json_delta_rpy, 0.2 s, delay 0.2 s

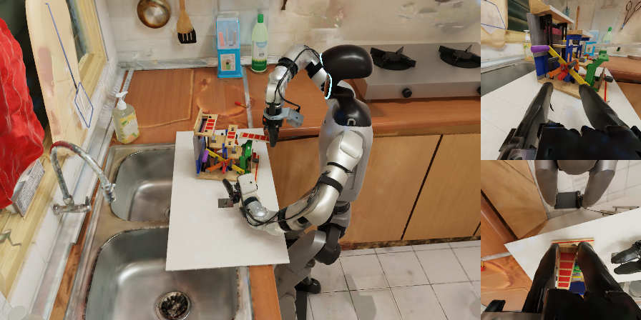R 211 -28 130, -2 -2 -100, 10 99 -2, 27. L 313 119 66, 55 -84 -1, -84 -55 3, 39. Camera 143 1033 919, 12 -76 -64, -99 -16 0

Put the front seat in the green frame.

{"right": {"position": {"x": 3.6, "y": 3.8, "z": 1.7}, "rotation": {"roll": 0.1, "pitch": -0.6, "yaw": 2.8}, "grip": 0.00}}
